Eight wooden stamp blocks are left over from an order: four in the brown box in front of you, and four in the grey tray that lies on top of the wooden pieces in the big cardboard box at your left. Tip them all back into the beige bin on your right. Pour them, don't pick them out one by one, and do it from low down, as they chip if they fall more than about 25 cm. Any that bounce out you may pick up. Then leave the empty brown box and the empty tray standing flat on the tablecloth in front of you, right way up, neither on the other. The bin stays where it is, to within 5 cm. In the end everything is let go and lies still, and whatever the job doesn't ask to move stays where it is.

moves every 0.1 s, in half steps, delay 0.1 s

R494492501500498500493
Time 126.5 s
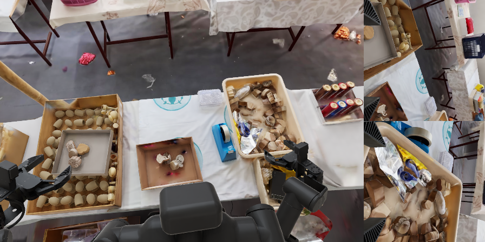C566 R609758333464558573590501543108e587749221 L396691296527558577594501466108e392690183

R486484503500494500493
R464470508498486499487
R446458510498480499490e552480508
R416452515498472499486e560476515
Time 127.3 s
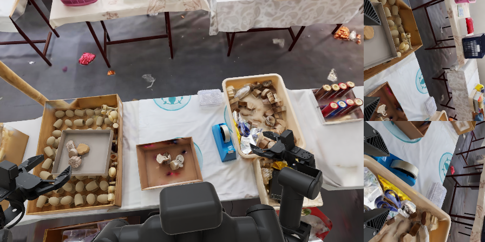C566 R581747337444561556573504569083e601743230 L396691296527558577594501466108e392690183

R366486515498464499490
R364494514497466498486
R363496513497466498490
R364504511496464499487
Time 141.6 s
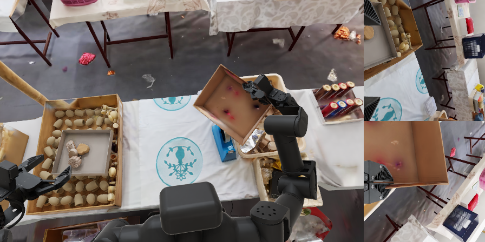C566 R569720390456560567563468571003e608723277 L396691296527558577594501466108e392690183

R379542445480476516498
R378542437480474513498
R383548431481474511498
R384550429482474510498
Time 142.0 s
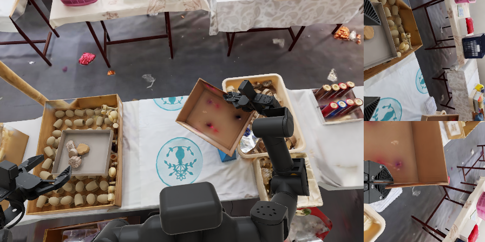C566 R546729378441563550553484583003e603726278 L396691296527558577594501466108e392690183

R385550423480474509498
R387550421481472507498
R389550418482472505498
R392552417483474503498
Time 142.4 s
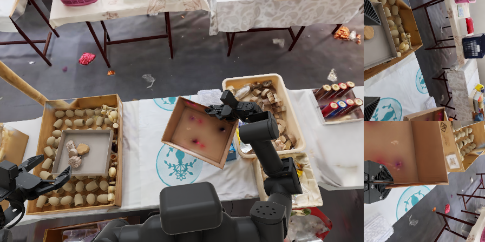C566 R525739364431566531539497592003e597731278 L396691296527558577594501466108e392690183

R390552416483472503498
R390554416483472503498
R393558418486472503498
R394562421489472502498
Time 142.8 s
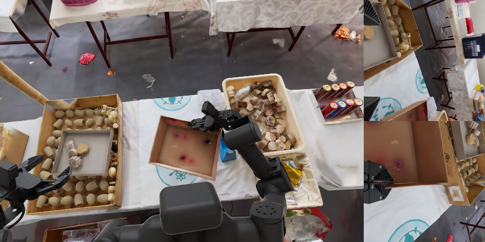C566 R504750349427567512522507597003e591735278 L396691296527558577594501466108e392690183

R399574427490470501498
R403584432492468502498
R421596446493474500498e457528482
R433604452493478500498e459526478
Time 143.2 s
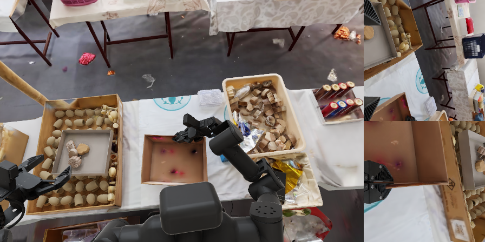C566 R487766337426568495503510599003e584739276 L396691296527558577594501466108e392690183

R455594463494486501498
R474580478497492501498
R485558486
R490542489
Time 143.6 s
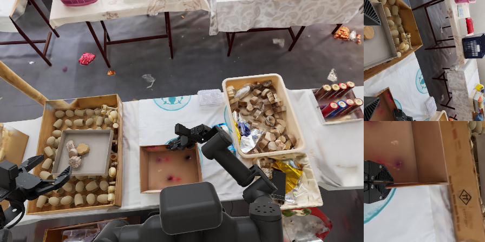C566 R481783333427568490497512599003e579742273 L396691296527558577594501466108e392690183

R494520491
R495508492
R497504493
R496502495
